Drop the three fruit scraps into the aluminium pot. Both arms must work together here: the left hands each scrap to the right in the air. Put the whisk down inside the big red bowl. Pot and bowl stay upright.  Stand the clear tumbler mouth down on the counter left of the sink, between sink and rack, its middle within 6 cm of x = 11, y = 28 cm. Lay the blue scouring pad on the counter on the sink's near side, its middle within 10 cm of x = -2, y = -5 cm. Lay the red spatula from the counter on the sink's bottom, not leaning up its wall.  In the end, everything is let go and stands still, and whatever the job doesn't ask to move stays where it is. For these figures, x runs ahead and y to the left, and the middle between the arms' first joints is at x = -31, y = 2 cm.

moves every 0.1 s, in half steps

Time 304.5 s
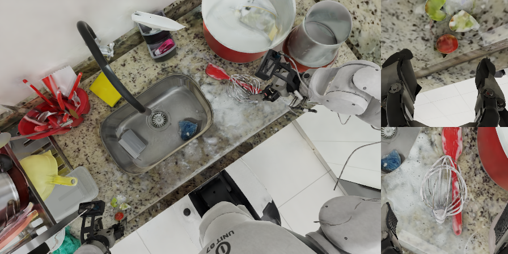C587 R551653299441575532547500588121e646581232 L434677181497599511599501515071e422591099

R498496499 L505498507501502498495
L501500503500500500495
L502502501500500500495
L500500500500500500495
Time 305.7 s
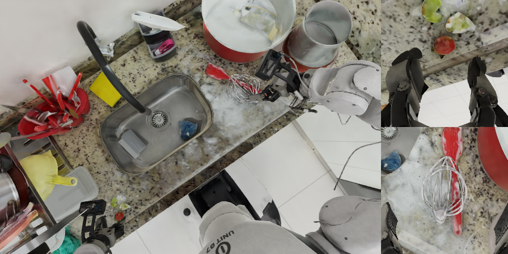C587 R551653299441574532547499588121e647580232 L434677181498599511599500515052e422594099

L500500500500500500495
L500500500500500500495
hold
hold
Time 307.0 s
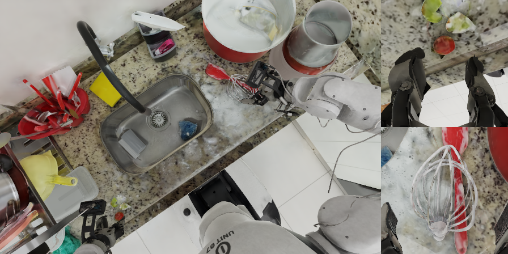C587 R550671299440573533547498588121e646589238 L434677181498599511599500515046e422594099

R503566495
R503542495496500498494
R505522494496500498494
R505510498496500498488
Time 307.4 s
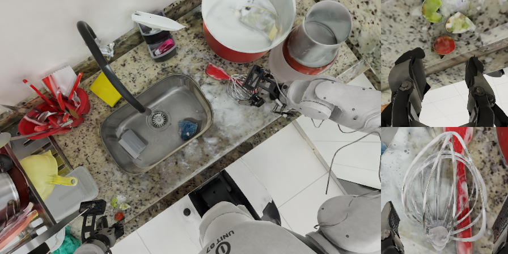C587 R550677299441574532547499588115e645592240 L434677181498599511599500515046e422594099

R504510497496500498488
R504508497498502499488
R502506496498500499488
R502506496498500499488
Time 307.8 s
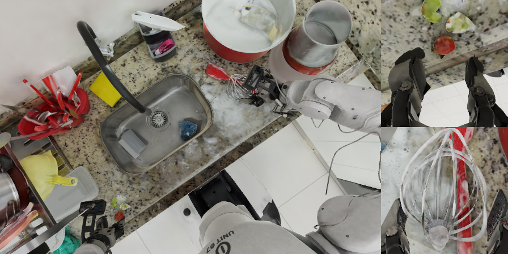C587 R550677298441574532547500588098e645592240 L434677181498599511599500515046e422594099

R501504498500500500488
R502502501500500500488
R504502502501500498488
R504502502501502498488
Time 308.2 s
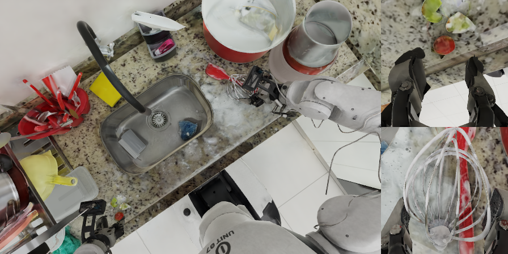C587 R549677298440574531546500589091e645592240 L434677181498599511599500515046e422594099

R504502502501502498494
R502502501500500500494
R502480501498500499494
R502456501498500499504
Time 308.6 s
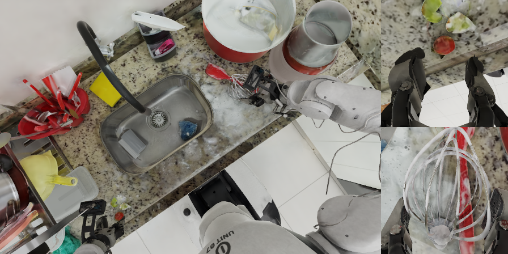C587 R551677298442576531547501588091e645591240 L434677181498599511599500515046e422594099

R498438504
R490428506505498503500
R491452504505498503500
R489472503504498505500
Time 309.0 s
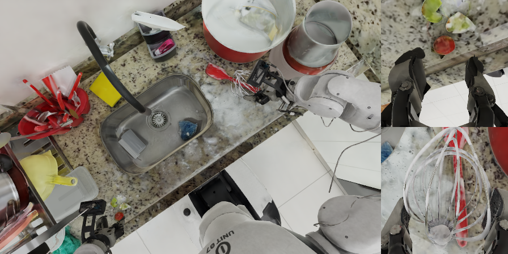C587 R551669298443576531547500588091e646587237 L434677181498599511599500515046e422594099

R491486500
R491486500
R493488501
R493486501
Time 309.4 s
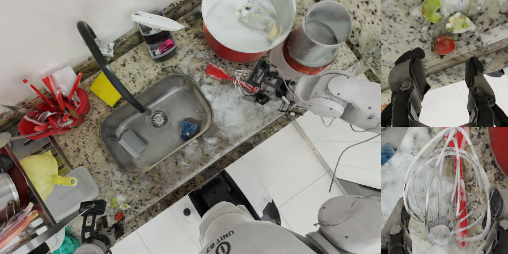C587 R551668298442575531547500588091e646587237 L434677181498599511599500515046e422594099

R495490502
R496494500
R497498501
R497498501
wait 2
R498476504 L497516501
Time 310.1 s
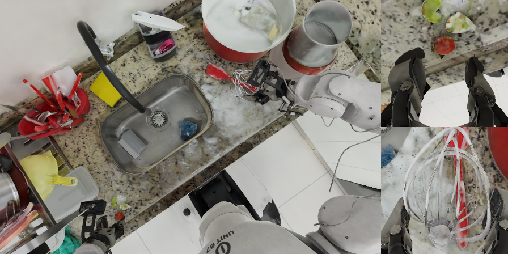C587 R550666298441575531547500588091e646587237 L434677182497599511599501515046e422595099

R495454506496498498500 L497532501
R490436520496498500500 L501538498
R486432531 L504538497
R485434533499500502500 L504534497
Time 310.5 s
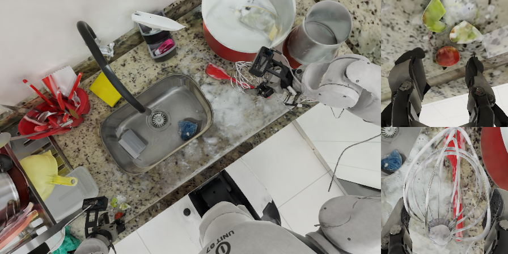C587 R548655301442576528546503589091e646589238 L433684182497599512599501515046e422601099

R485438537498498504500 L506526496
R487440547 L504518497
R489440553499500506500 L502516496
R490460533 L502510496
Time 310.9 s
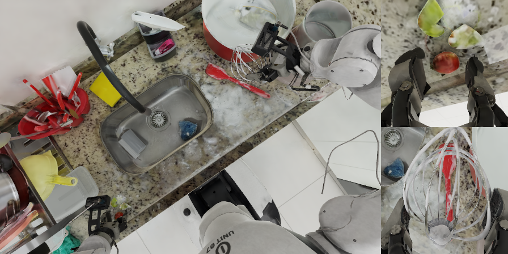C587 R546644309440575526545505589091e644600243 L433687182497599511599501515046e422605099

R496474543 L503510499
R504478558498500504500 L502510501
R498472573497502510500 L503512499e499500502
R497478546498502508500 L501508498e499494502
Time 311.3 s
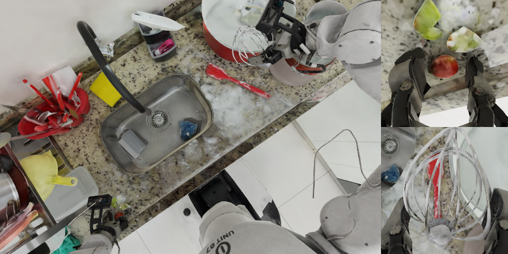C587 R547640320438574525545507589091e637615251 L434689182498599511599501515046e422606099

R495494545 L499502497500500500495
R500510561 L500500500500500500495
R498520571495502502500 L501500498500500500495
R494510542 L501500498500500500495
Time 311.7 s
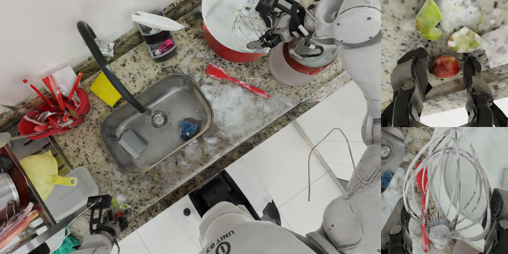C587 R547642331437574525545509589091e628622257 L434689182498599512599501515041e422605099

R493518539496500500500e474498520 L501502498500500500495
R497536550496500498500e467496526 L502502501500500500495
R497546559493502496500 L502500501500500500495
R495528536 L501500498500500500495
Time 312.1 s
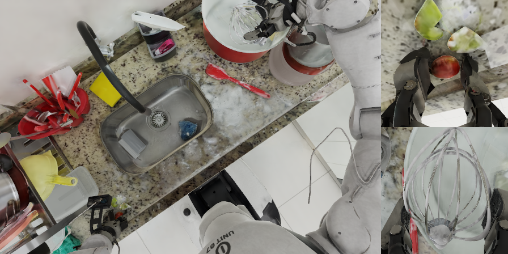C587 R546648341438575522545511589091e621623262 L434689182497599512599501515034e422605099

R493530532496500500500 L500500500500500500495
R497546541495498497500e461494523 L500500500500500500495
R492560546491498495500e448490527 L500500500500500500495
R496536529495500497500 L498500499500500500495
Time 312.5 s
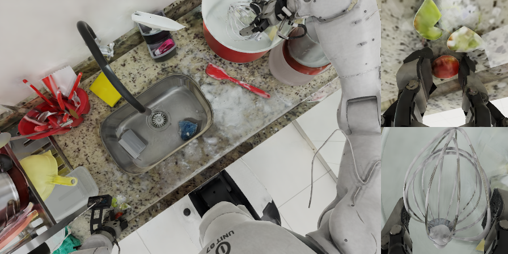C587 R545657348440577519544513589091e613623266 L434689182498599512599501515028e422605099

R495538522493500496500 L498500499500500500495
R498556526492498494500 L500500500500500500495
R495560522491500495500 L500500500500500500495
R496550512493500496500 L500500500500500500495
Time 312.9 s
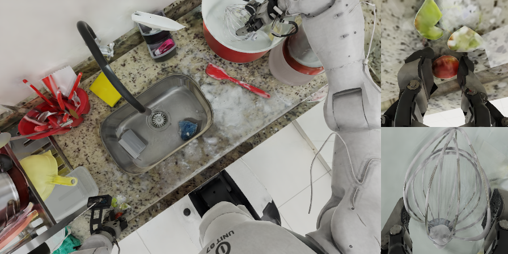C587 R545667353442580515544516588091e604623269 L434689182497599512599501515026e422605099

R499550506495500497500 L500500500500500500495
R499550502e487496504 L500500500500500500508
R500548500e495498502
R505530498499500497530 L500482500
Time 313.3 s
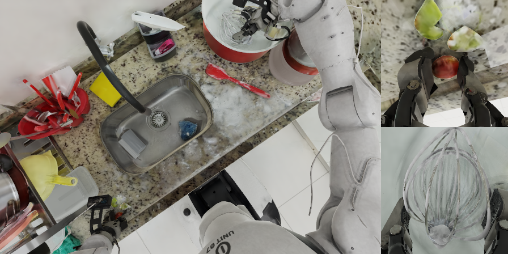C587 R544674353442580513544517588091e602623270 L434689181497599512599501515026e422605099

R505512498499500497530 L500464500
R502506496499498497521 L496454503
R504506497499500497505 L496454503
R503486499 L496472503
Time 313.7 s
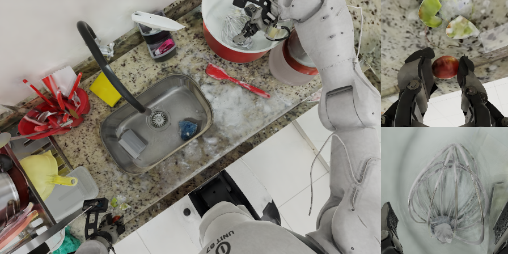C587 R544675353442581513544517588120e602622270 L434681181498599511599500515026e422598099

R503466499 L496490503
R502450501
R501450503
R502460501
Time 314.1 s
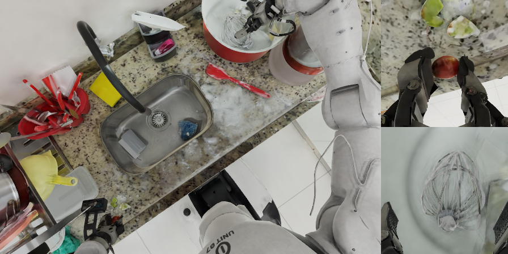C587 R544667353443581513544517588120e602620270 L434681181498599511599500515026e422597099

R502468501e507476504
R502476501e507476504
R505484503
R504486500
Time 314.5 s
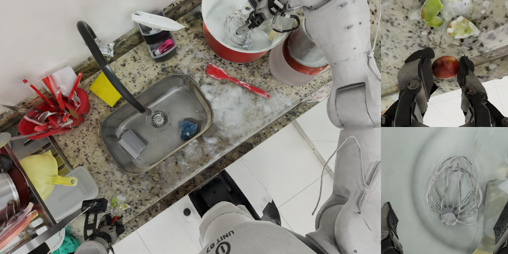C587 R544662353442581513544517588120e603617271 L434680181498599512599501515026e422597099

R503488499
R503488499
R502488501
R502486501
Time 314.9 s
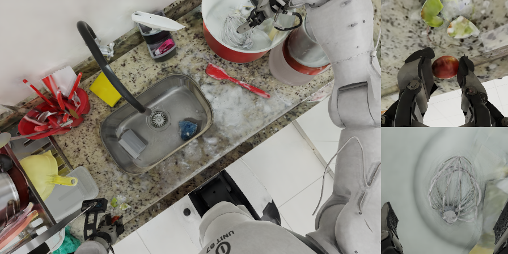C587 R544659353443581513544516588120e604616271 L434680181498599512599501515026e422597099

R502490501e504482502
R502496501e504484502
R508502502
R506502501
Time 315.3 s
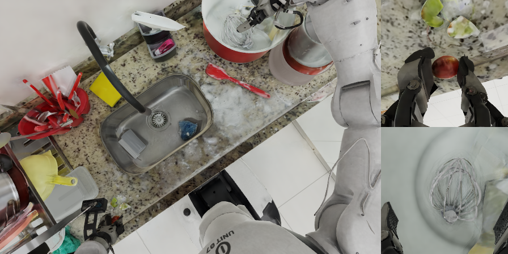C587 R544658353443581513544517588120e604614271 L434680181498599512599501515026e422597099

R504502500
R504502500
hold
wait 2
R497488487494502504494 L501494503501506498500
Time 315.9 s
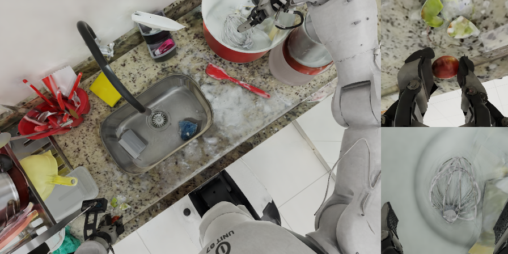C587 R544658353443581513544518588119e605614271 L434680181498599512599500514026e422597099

R494474477487504507494 L503488508500514496500
R487466460487504509488 L503484515503518495500
R482466443485504508488 L509484522505520494500
R485478441486500506488 L511486519505518494500
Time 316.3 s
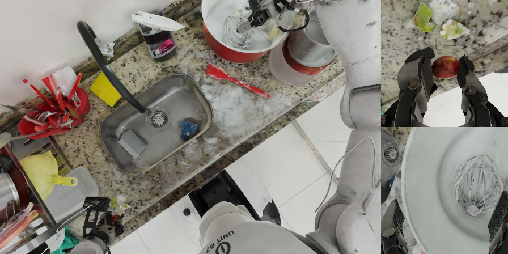C587 R541650344438578507546529584104e610613269 L436677184503599513600497501026e422600099

R485492436487500504488e542492483 L514486525507518495500
R483492433487500504488e546488481 L519486530507520495500
R485490432487498503488 L524486532510520494500
R481484432488498505488 L527486536512520495500e497532514
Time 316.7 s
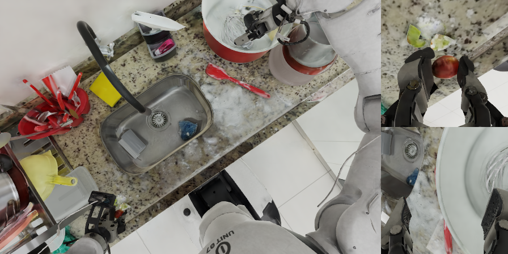C587 R538647331435576499545540580088e618612266 L440674190509598518599493486026e421607101

R480488429487500504488 L528488537511520497500
R483496428486500502488 L533488537512520495500
R481498427487498503488 L538488540512520495500
R482500426487498504488 L540488541511520497500
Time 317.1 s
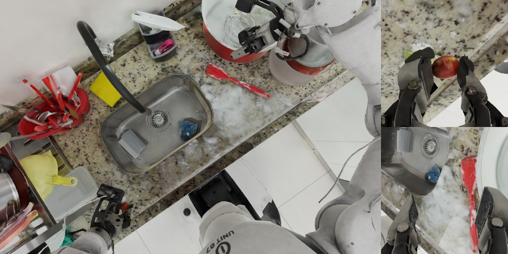C587 R534644317432573492544548576071e624612262 L446672197514596524596493472026e421615106

R482502426487498504488 L544488541512522495500e490518533
R484504427487498503488 L546486542512522495500e487508534
R482506426487498503488 L543486542512520499500
R481506427486500502488 L546486546513520497500
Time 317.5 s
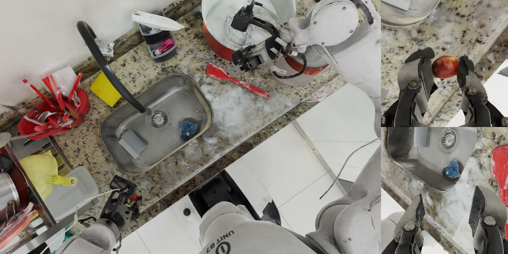C587 R530643302430570486542556571054e629611259 L455669206520593529590494458026e419620113

R481506427486500502488 L551486544513522497500
R480508425487498504491 L551486544513522497500e490510546
R482508426487498504495 L554486543513520497500e488498550
R482510426486498502500 L550484543512520499500
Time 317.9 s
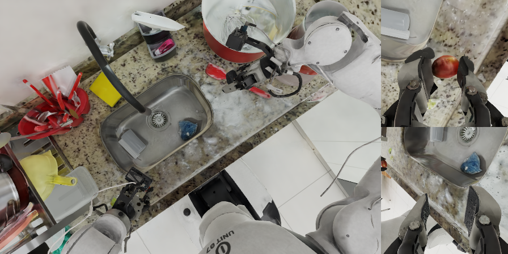C587 R525642288428566479540564566044e633611256 L465666215525590534583497445026e418624123

R480512425486498502500 L553484545512522499500
R480514425486498502500 L553484545512520499500
R480514425486500502500 L556484544510520498500e494496560
R478514424483500503500 L557484543510520498500e492486559
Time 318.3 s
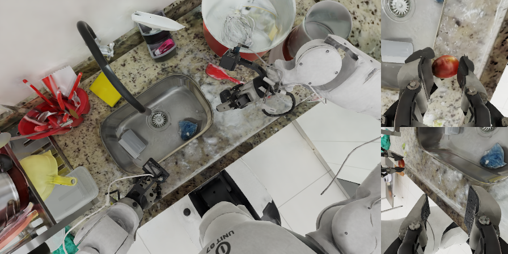C587 R520642274426562474538571559044e635610254 L476662224531587538575502434026e418627134

R478514424483498503500 L552484543511520501500
R477516427483498503500 L554486543511520501500
R475516426483498503500 L556484544511518501500
R475518426483500503500 L555484542511518501500e502484557
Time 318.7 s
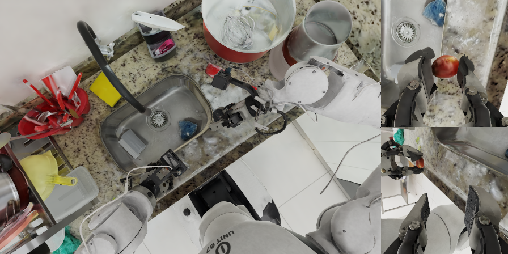C587 R515644260424556467536578551044e636611253 L486659233536584541566508425026e419628146

R473520434486500502500 L550486534509518500500e499474551
R475522447486498502500 L538490531506514501500
R477518457486498502500 L532492525506510501500
R480516465488500501500 L528494519504510500500
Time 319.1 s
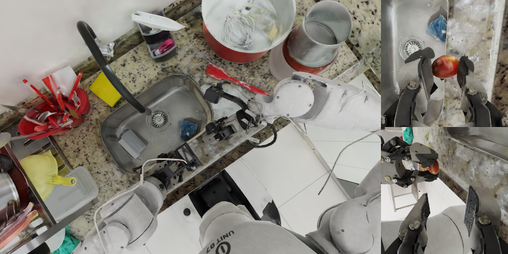C587 R510646251423551463534583544044e635612254 L494656239539582542559513420026e420625155

R484514469491500500500 L522496514503508499500e500480522
R488514476493498501500 L518496514503506499500e495476518
R489512481493498501500 L512498511
R489512486493500501500 L513500509502504501500
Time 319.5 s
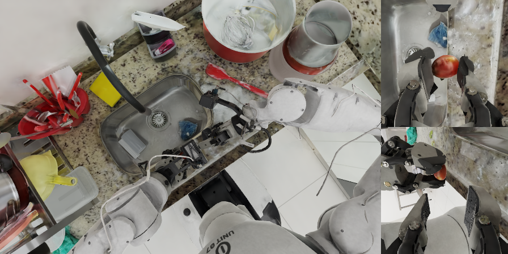C587 R507647248422549461533585541044e633614255 L497655241540581542556515418026e420622158

R490512488 L512500506
R491512487496500500500 L512498506503504499500
R491512487494500499500 L512498508e497484510
R493512487494500499500 L511500505500504500500e497480510
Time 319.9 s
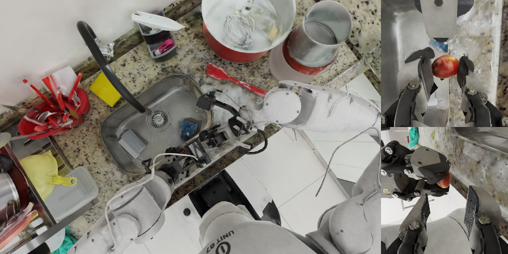C587 R506648246422548460533586538044e632615256 L499655243541581543554516417026e420621160

R496508491 L504502502
R498506495
R500506496
R500506496
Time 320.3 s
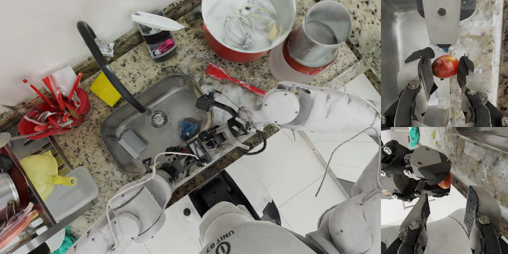C587 R505649246422548460533586538044e632615256 L499655243541581542554516417026e420620161

R500506496
R499504497
hold
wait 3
R486508493
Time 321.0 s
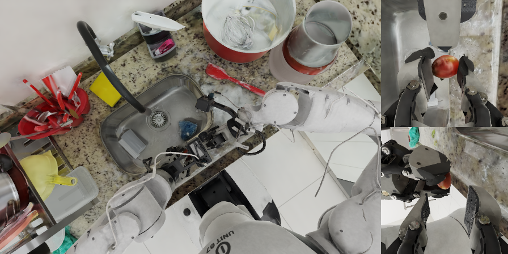C587 R505649245422548460534587537044e631616256 L500655243541581542553516417026e420620161

R473516486
R480514487
R485512490
R482512491
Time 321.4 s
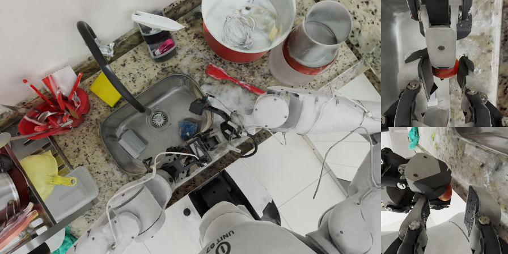C587 R500652243422548460533587537044e628618258 L500655243541581542553516417026e420620161

R481512488
R486510493
R489508495
R490508493
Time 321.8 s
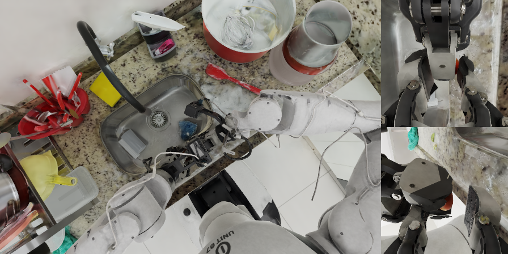C587 R497654242422547459533587537044e625620260 L500655243541581542553516417026e420620161

R490508493
R490508493
R489508495
R493506496500500500494
